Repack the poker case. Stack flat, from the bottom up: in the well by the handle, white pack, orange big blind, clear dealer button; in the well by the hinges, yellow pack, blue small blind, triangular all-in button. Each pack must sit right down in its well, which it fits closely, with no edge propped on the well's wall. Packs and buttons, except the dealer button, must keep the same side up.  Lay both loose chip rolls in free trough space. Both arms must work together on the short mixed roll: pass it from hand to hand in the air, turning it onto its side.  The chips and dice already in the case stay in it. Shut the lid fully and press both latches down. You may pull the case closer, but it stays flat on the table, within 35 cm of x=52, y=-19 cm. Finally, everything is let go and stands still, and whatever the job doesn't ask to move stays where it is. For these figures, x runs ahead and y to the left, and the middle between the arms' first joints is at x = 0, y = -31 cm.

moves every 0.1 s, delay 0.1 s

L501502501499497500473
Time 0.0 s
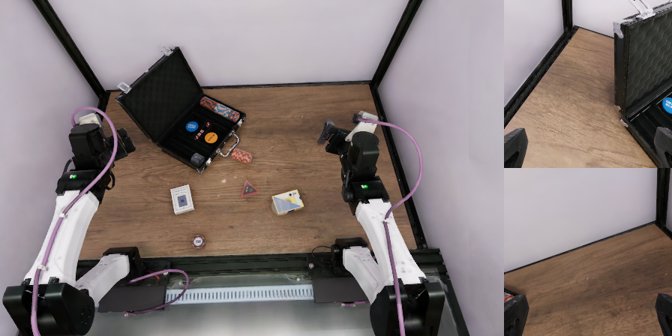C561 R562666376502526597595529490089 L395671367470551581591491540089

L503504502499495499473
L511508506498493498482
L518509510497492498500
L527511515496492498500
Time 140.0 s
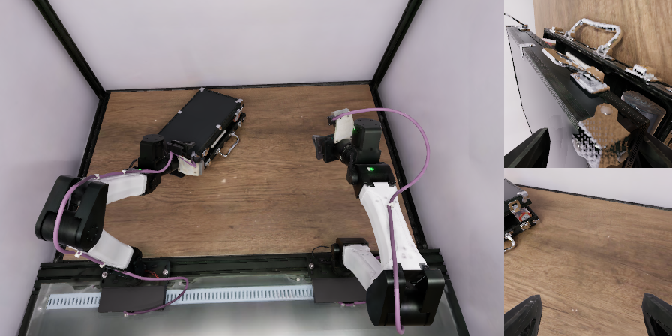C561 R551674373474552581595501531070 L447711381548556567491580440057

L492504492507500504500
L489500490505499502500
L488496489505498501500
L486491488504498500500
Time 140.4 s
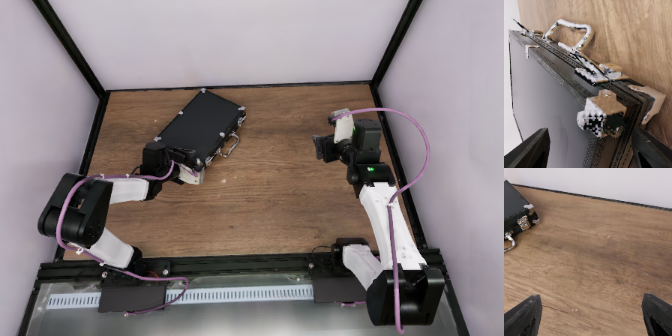C561 R551674373474552581595501531070 L446716377547558566485580441057

L485491484502497500500
L485487483499497501500
L485485481495497501500
L483479485491490499500
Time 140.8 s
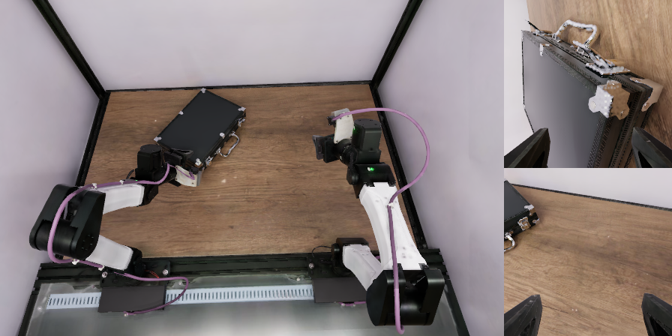C561 R551674373474552581595501531070 L445711374547556569485582444057

L481473490489483497500
L486480497483474494500
L489492499477466492500
L497509497468460491500
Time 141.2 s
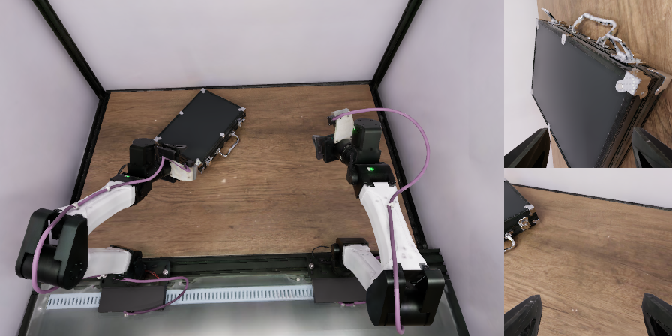C561 R551674373474552581595501531070 L443701373541558570495578438057

L501519493462456490500
L502521495460454490500
L500520495461453491500
L499517494462453492500
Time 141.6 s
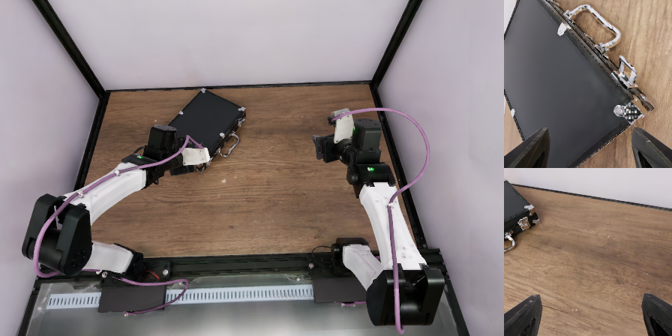C561 R551674373474552581595501531070 L449702375528575560525555420057

L499515493464455492500
L500513493466458493500
L500512493468460494500
L501510493472465495500
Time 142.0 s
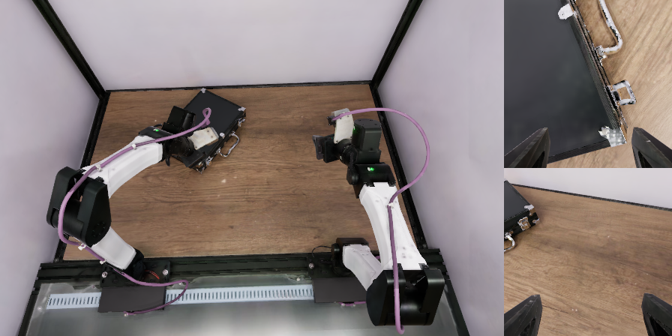C561 R551674373474552581595501531070 L453703378519588543559525423057

L502509493475470496500
L501508492479476497500
L501506494483480497500
L499505493487485498500
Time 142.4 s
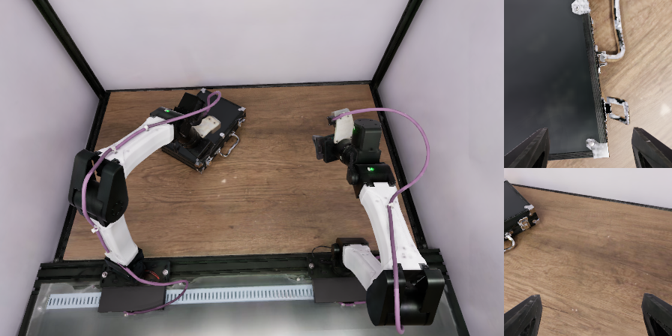C561 R551674373474552581595501531070 L456704381515595528579506439057

L497504494490488499500
L495503493493492500500
L494503494495494501500
L493503494496495501500
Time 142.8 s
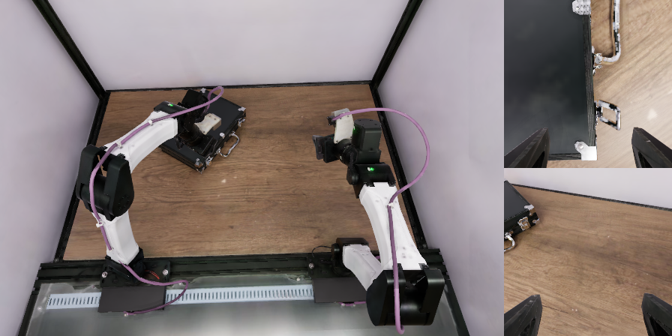C561 R551674373474552581595501531070 L457705381516596524583500444057

L493503495497496502500
L493503496497496502500
L493503496497496502500
L494502497498497502500
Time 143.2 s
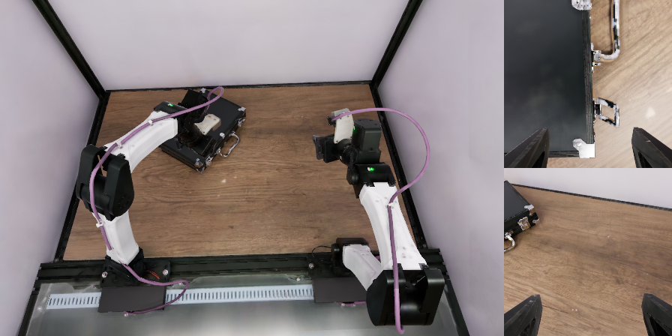C561 R551674373474552581595501531070 L457705380515596523584500445057

L495502498498498501500
L496501500
L497501500
hold
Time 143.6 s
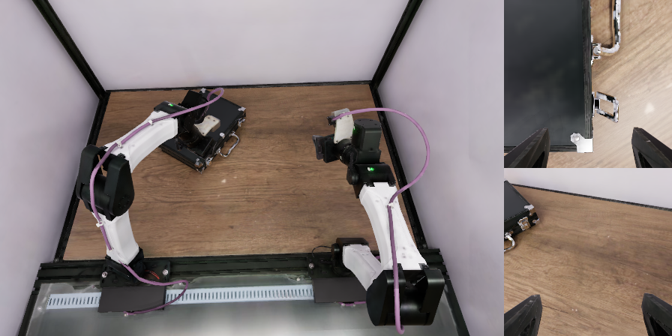C561 R551674373474552581595501531070 L456705379514597521584499446057

hold
hold
L499500501501500501460
L499500501501500501460
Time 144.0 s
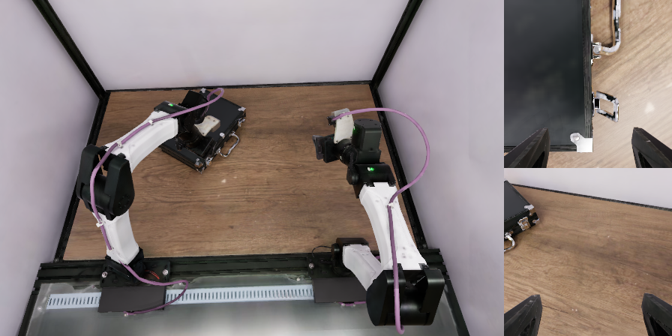C561 R551674373474552581595501531070 L456705379514597521584499446049

L499500501501500500460
L500500501501500500483
L500500501501500500493
hold
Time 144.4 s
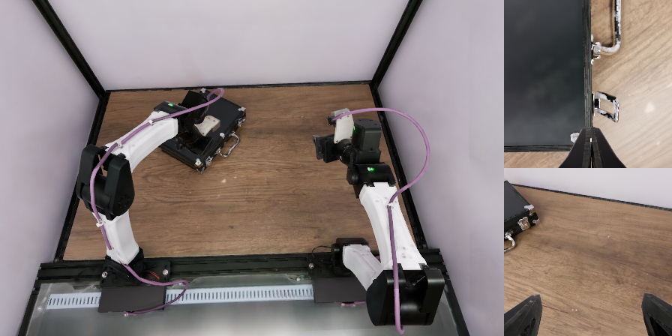C561 R551674373474552581595501531070 L456705379514597521584499446000

hold
hold
L503504502503498501500
L505508504505496503500
L507514502505496505500
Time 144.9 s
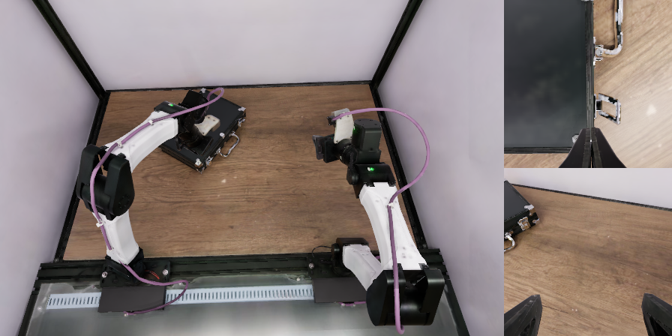C561 R551674373474552581595501531070 L456706380513597522585500447000

L510517500506496506500
L511520497505497508500
L509524495505496509500
L509522493505495510500
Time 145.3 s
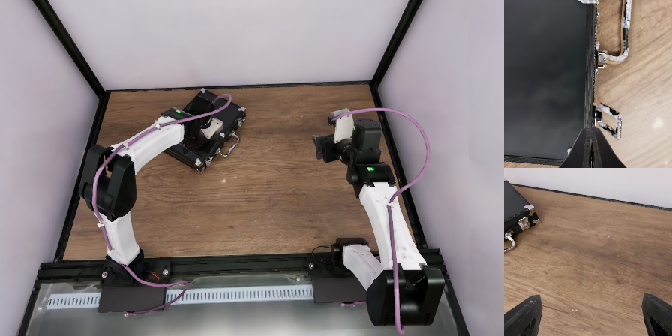C561 R551674373474552581595501531070 L459710380506596528586509450000

L510520491505495510500
L512518492506496509500
L513518493507496509500
L509521495507496509500
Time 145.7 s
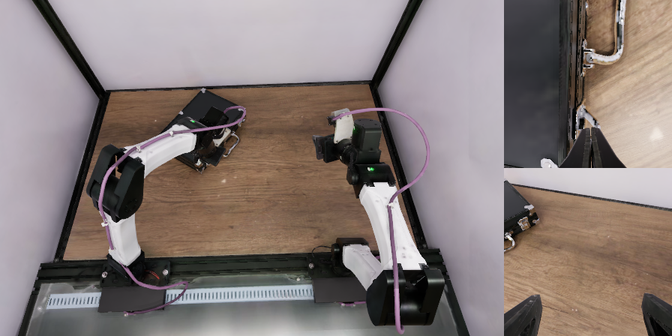C561 R551674373474552581595501531070 L462714378498595532586518453000

L506525497506497509500
L501527498505497509500
L498527500505498509500
L492523502504498508500
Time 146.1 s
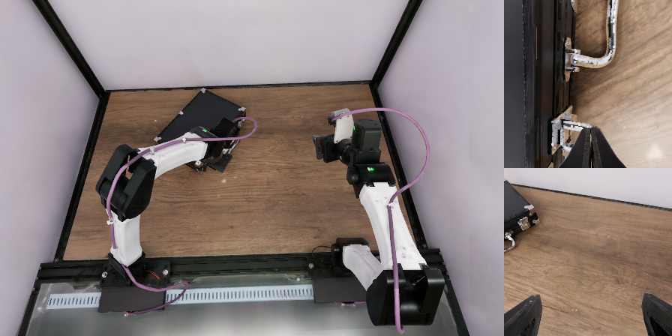C561 R551674373474552581595501531070 L464721377489592537585527456000

L487520504503499508500
L484513507503499507500
L482509509503499507500
L481506510503499507500
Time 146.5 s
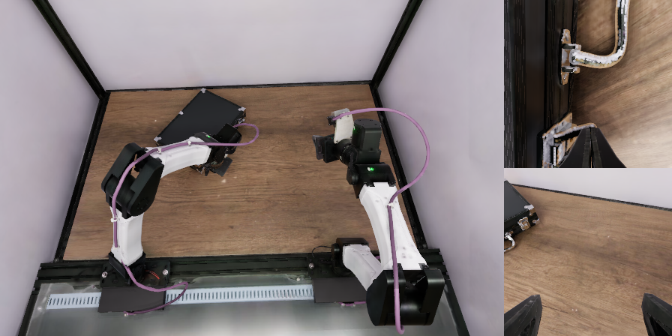C561 R551674373474552581595501531070 L463725378485591539585532457000

L478505511503499507500
L477506510502499507500
L478506508502499507500
L479505507502498507500
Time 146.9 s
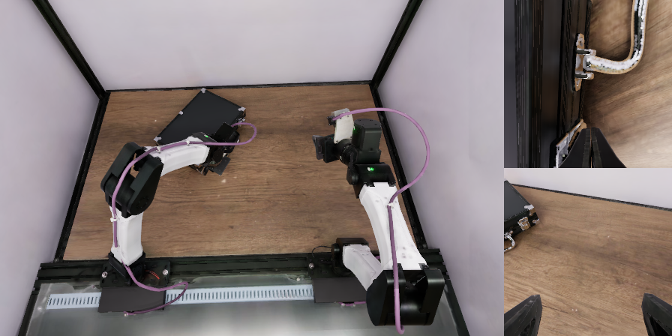C561 R551674373474552581595501531070 L461726379485590541584533457000

L479505507501498507500
L479504506501497507500
L479504506501497507500
L483504501501495507500
L487503495500494508500
L498502486500495508500
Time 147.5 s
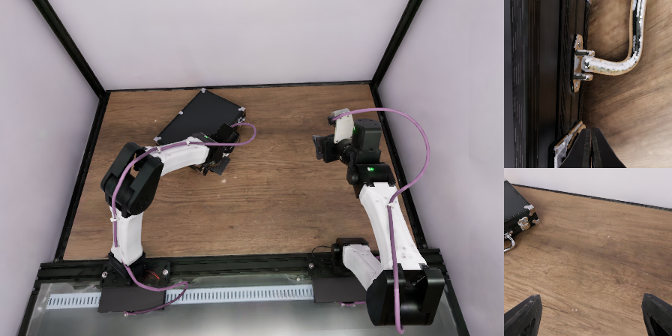C561 R551674373474552581595501531070 L461726379485590541584533457000

L508500478499496509500
L511491477498498510500
L515480480497501508500
L517464491497502504500
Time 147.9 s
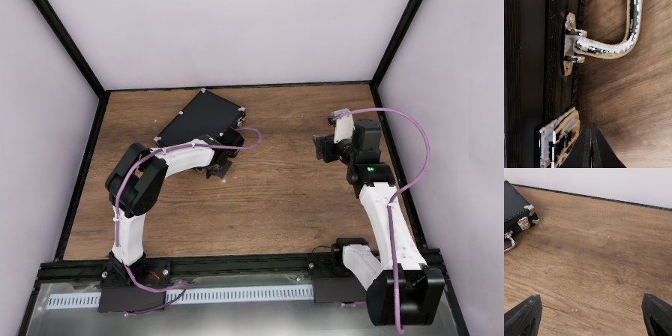C561 R551674373474552581595501531070 L463725375477589539583539460000

L515455499497502502500
L523451517500505494500
L531453530502508487500
L535468543501511480500
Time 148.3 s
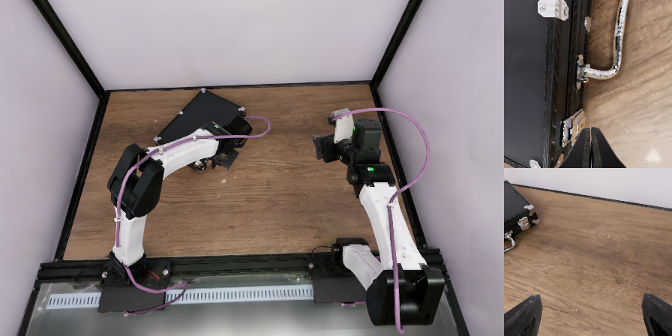C561 R551674373474552581595501531070 L468712380481588543583537459000

L536483553500513475500
L532498560499513474500
L532504563499514473500
L534501556501513475500
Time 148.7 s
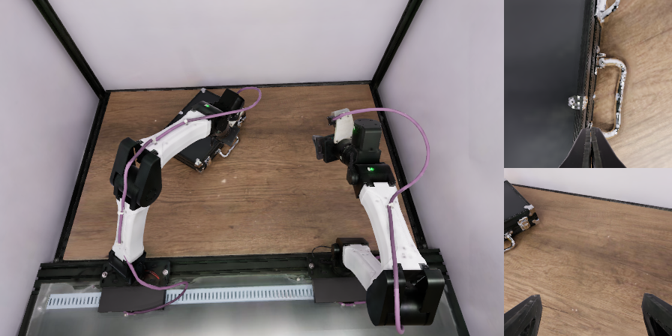C561 R551674373474552581595501531070 L473707399501589546587522456000

L535495549502513477500
L532491535503511481500
L529489527503510484500
L526491516503509488500
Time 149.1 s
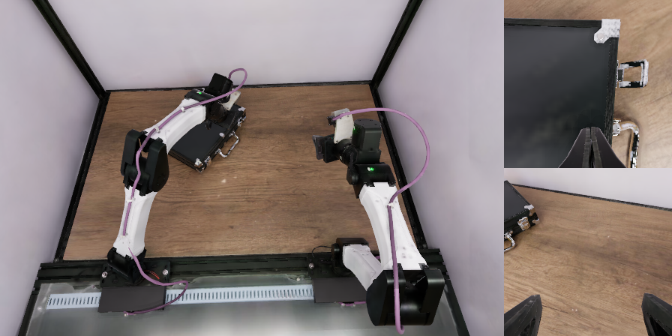C561 R551674373474552581595501531070 L474709416518586548588508454000

L523491511502508490500
L521492505502507492500
L518491503502506493500
L515491501501505494500
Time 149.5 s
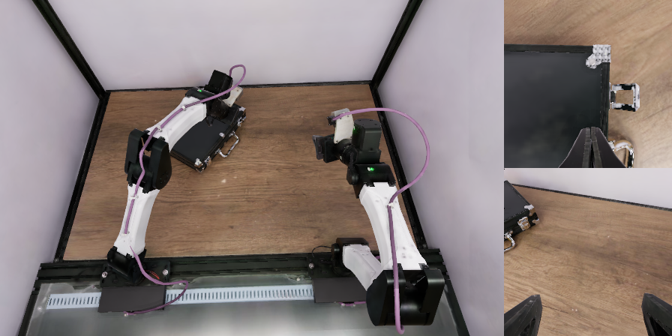C561 R551674373474552581595501531070 L477709419524584548587503451000

L515492501502505495500
L515492501502505495500
L515492500501505495500
L513493501501504496500
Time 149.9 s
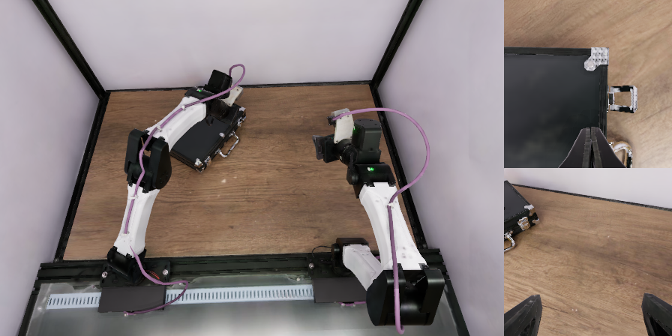C561 R551674373474552581595501531070 L478709419526584548586502450000

L511494500501503497500
L506498499
L503502498
L500502499
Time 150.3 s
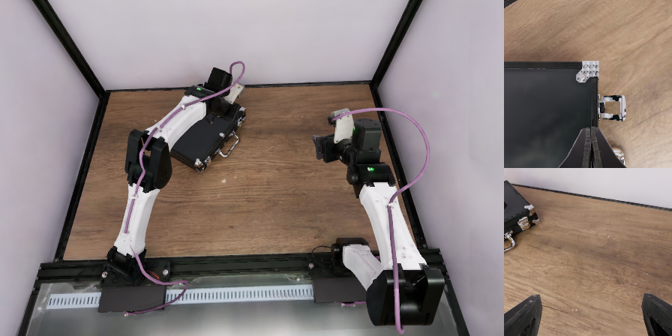C561 R551674373474552581595501531070 L480706420530582548585500448000

L500502499
L499502499
L500502499
L500502499
L499502499
L499502499
L500502499
L499502499
L499502499
L499502499
L499502499
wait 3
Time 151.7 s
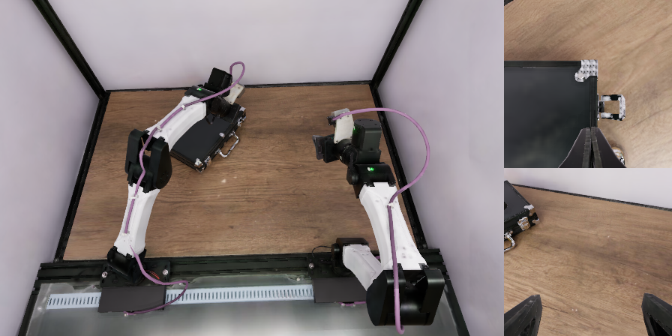C561 R551674373474552581595501531070 L480707420530582548585500447000

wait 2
L502502502501498502500
L505504504502497503500
L510508505503496504500
L515508506504496503500
L518506508506495503500
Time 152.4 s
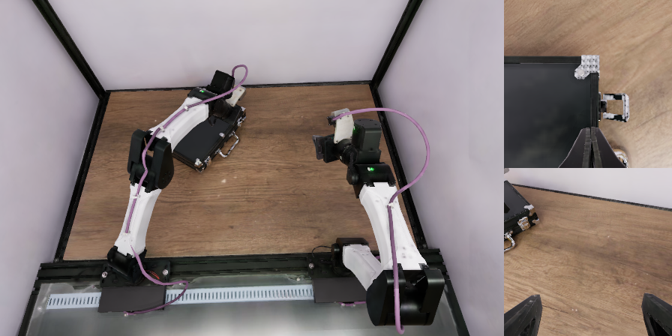C561 R551674373474552581595501531070 L481712420525584548586504449000

L517501511508494503500
L514501509509492504500
L510504504508491505500
L510503500508491505500
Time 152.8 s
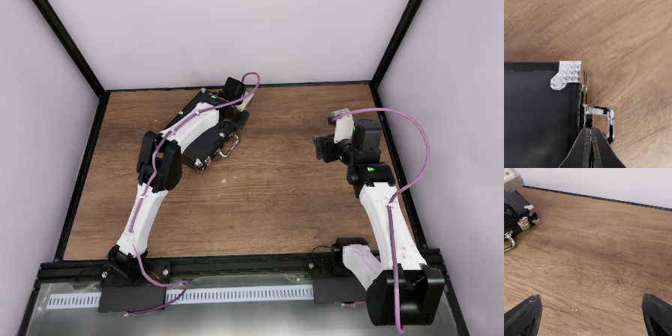C561 R551674373474552581595501531070 L486715420519583553587511452000

L512504497507491505500
L510509496507491505500
L510513497506492506500
L506519498506492506500
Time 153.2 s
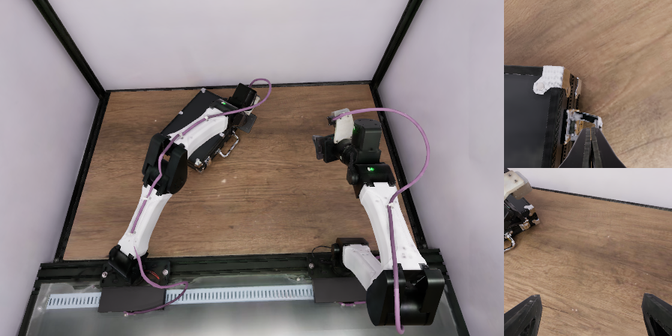C561 R551674373474552581595501531070 L490717419512580559588519457000

L502522501505492506500
L497521503505493505500
L494520505505493505500
L489516507504494504500
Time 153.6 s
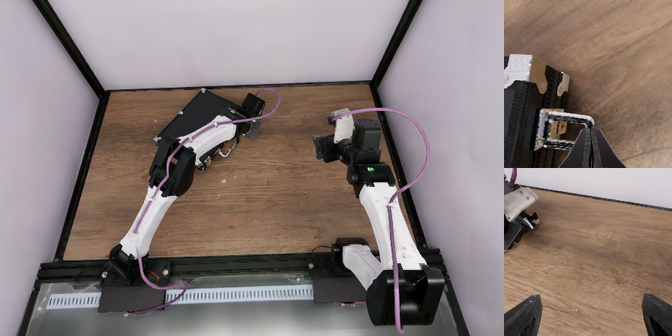C561 R551674373474552581595501531070 L491724418504579562589526461000

L486513510503494504500
L484508511503494504500
L481504513503494504500
L480500515504495504500
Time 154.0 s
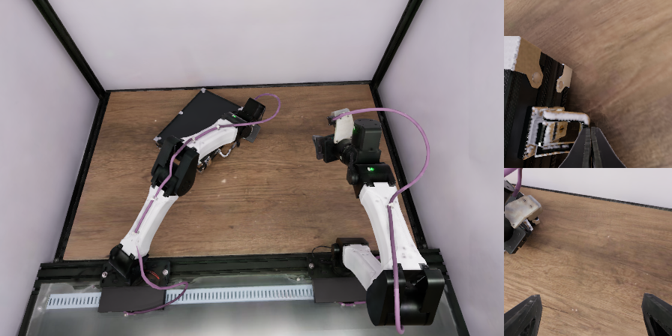C561 R551674373474552581595501531070 L490727419501578563588529463000

L479498516504495503500
L478498516504495503500
L477499515503495503500
L481500512502495503500
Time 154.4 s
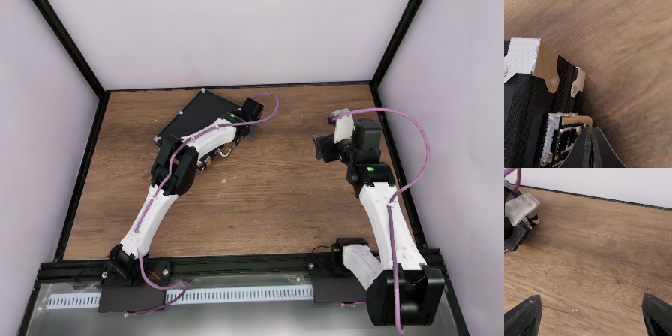C561 R551674373474552581595501531070 L487727421498576564589530466000

L484500509502496503500
L484500509502496503500
L484499509502496503500
L489500503501495503500
L493500498501494504500
L504498490501494504500
L516497482500495504500
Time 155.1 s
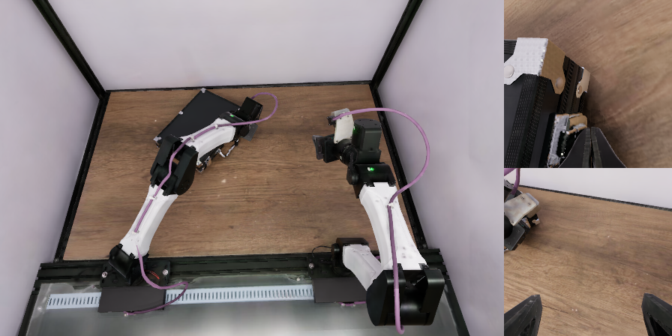C561 R551674373474552581595501531070 L487727421498576565589531466000

L514488480500496504500
L517478477
L509461477500499500500
L500444481
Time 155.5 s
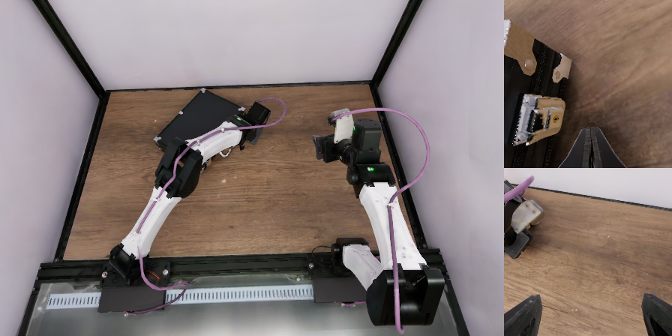C561 R551674373474552581595501531070 L491729415493577563588535467000

L493427482502500495500
L491415482504501492500
L489418478504503489500
L489429477502505488500
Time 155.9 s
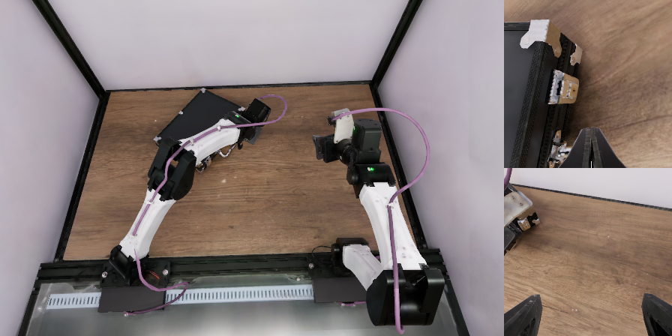C561 R551674373474552581595501531070 L488713410495577564588534467000

L487445473500507488500
L487456472499509487500
L484459472498509487500
L484456472499510486500
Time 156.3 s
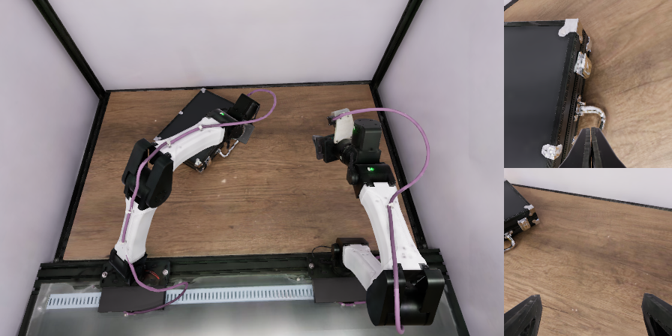C561 R551674373474552581595501531070 L484705402503578562589527462000

L485451472499510484500
L485450469499511484500
L484451468499511484500
L483453468499511485500
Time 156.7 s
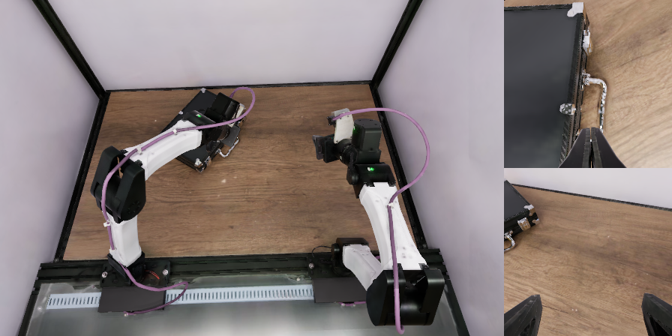C561 R551674373474552581595501531070 L476696393514580559588517456000

L484458469499510486500
L486462471499510487500
L488469474499508489500
L489474476499507491500
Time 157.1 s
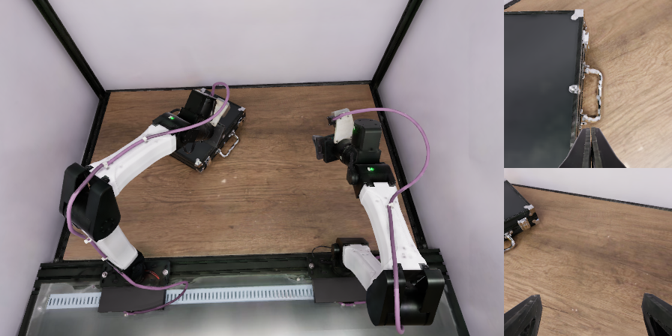C561 R551674373474552581595501531070 L469685385528576558587506451000

L492480480499506493500
L494483483499505495500
L498486487499504496500
L500489489499504497500
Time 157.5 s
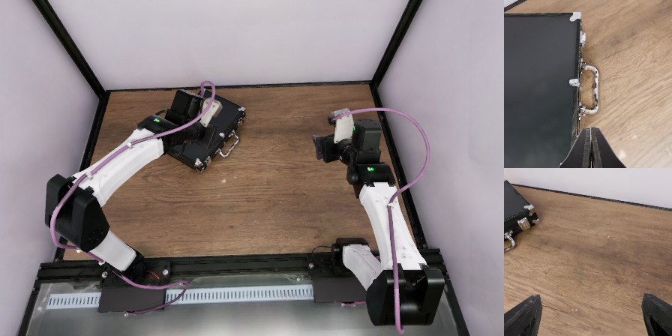C561 R551674373474552581595501531070 L467682382532575558586503449000

L500490490499503497500
L500490491499503497500
L500490491499503497500
L500490491500503497500
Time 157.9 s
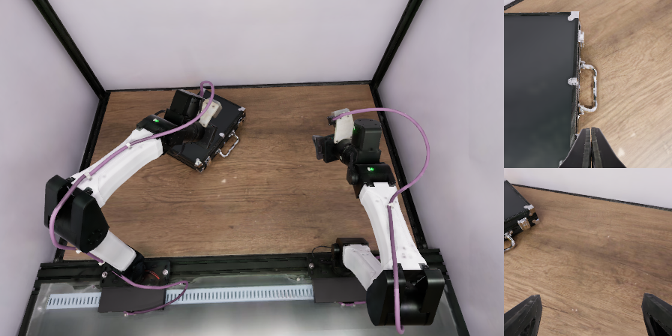C561 R551674373474552581595501531070 L467681381533576557585502448000

L500490493500502497500
L500493495
L501498498
hold
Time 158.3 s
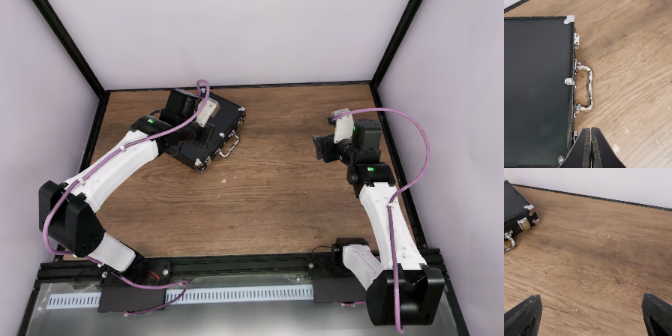C561 R551674373474552581595501531070 L467678379536574557584500446000

L500503501
L500502501
L500502501
L500502501
L500502501
L500502501
L500502501
L500502501
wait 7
L500501501500500501540
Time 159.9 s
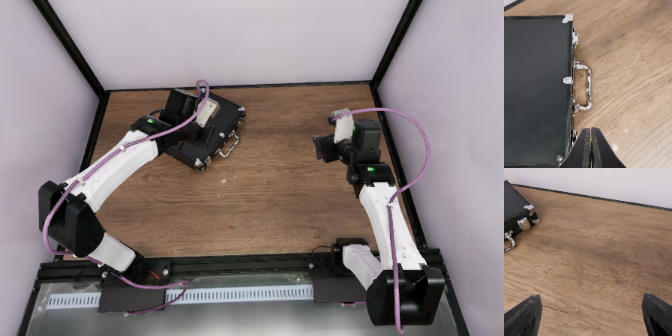C561 R551674373474552581595501531070 L467679379536575556584500446000

L500500501500500500540
L500499501500500500540
L500498500501500500521
L500498500501500500516
